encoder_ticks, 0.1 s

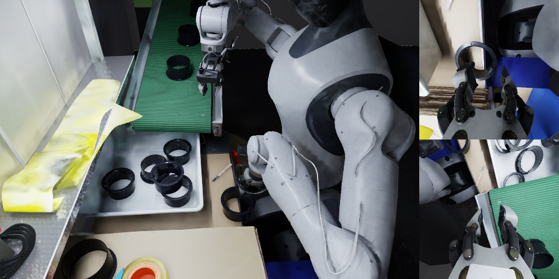R joints 45 -25 -14 -129 22 -4 84, 290 -178 339, 8 20 -98, 93 -36 0, 35. L joints 44 -40 -16 -140 43 -14 -80, 185 86 114, 3 -26 -97, -100 8 -6, 51. Camera 402 628 818, -10 -75 -65, -99 14 0
2556,1761,1886,579,2302,2001,3006,35,2550,1596,1862,460,2542,1892,1140,51

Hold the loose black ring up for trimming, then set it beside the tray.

2563,1754,1879,580,2305,2001,3005,35,2525,1589,1902,465,2548,1909,1151,50
